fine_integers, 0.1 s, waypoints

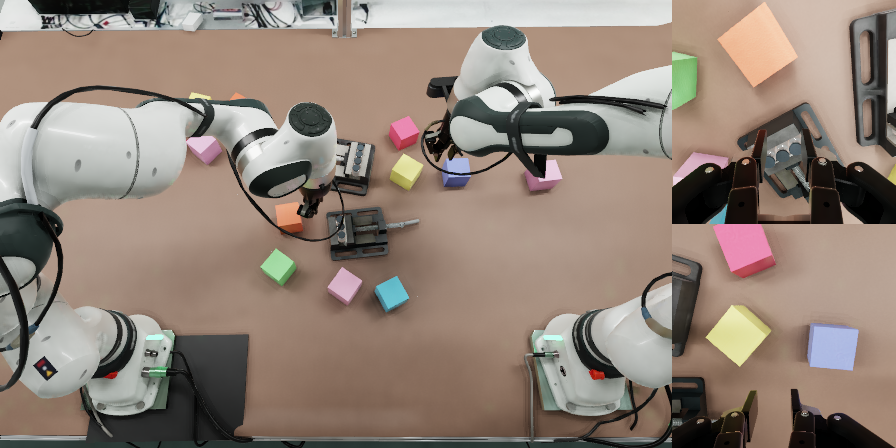R 422 -224 171, -4 5 -100, 12 -99 -5, 31. L 312 83 135, 2 3 -100, 91 -40 0, 32. Camera -85 24 1035, 36 1 -93, 0 -100 -1
42181,-22431,17052,-30848,-1870,590,3090,31156,8299,13470,-26185,-17060,-500,3151

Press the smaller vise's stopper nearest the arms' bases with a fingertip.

42186,-22389,17016,-30873,-1745,540,3132,31976,11947,15866,-26364,-17060,-55,3125
